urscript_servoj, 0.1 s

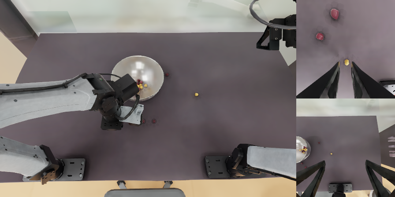R joints -14 78 99 -84 -6 -12, 279 -357 310, 47 0 -88, 0 -100 0, 98. L joints -51 92 53 -50 1 41, 160 106 35, -1 -2 -100, -100 4 1, 29. Camera -33 -2 617, 45 -2 -89, -2 -100 1
servoj([-0.2364, 1.3597, 1.7306, -1.4656, -0.1105, -0.2025]) # right
rq_move(0) # right
servoj([-0.8934, 1.6052, 0.9172, -0.8701, 0.0217, 0.7117]) # left
rq_move(179) # left

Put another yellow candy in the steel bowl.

servoj([-0.8938, 1.6263, 0.8724, -0.8399, -0.0032, 0.7286]) # left
rq_move(177) # left
